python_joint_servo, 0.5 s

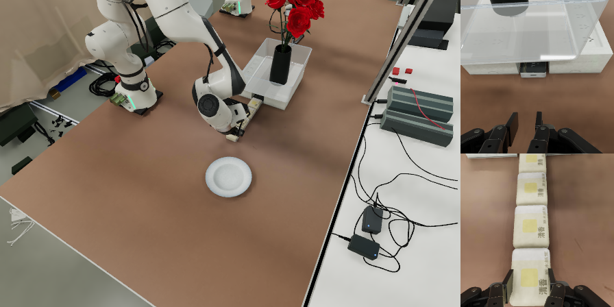R joints -5 25 -3 -128 49 139 -138, 503 -516 28, -1 50 -87, 100 1 0, 46. L joints 24 47 -56 -127 -18 173 92, 491 142 73, 1 -64 -76, -100 -2 1, 27. Camera 855 -1141 872, -30 50 -81, 87 49 -2
right.servo_j([-0.080, 0.433, -0.046, -2.240, 0.860, 2.417, -2.417])
right.gripper.move(0.046)
left.servo_j([0.421, 0.815, -0.981, -2.220, -0.312, 3.015, 1.602])
left.gripper.move(0.027)

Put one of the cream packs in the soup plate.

right.servo_j([-0.083, 0.350, -0.089, -2.254, 0.795, 2.347, -2.375])
right.gripper.move(0.047)
left.gripper.move(0.028)
